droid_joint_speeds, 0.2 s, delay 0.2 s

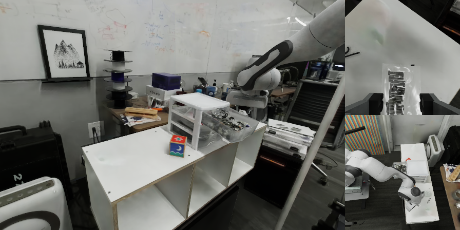R joints -18 52 -9 -80 6 139 68, 681 -326 380, 10 -10 -99, -77 -64 -1, 40. Camera 268 534 668, 71 -61 -37, -63 -78 7

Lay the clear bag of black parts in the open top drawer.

[0.01, -0.01, -0.01, -0.01, 0.01, 0.00, -0.01, 0.54]
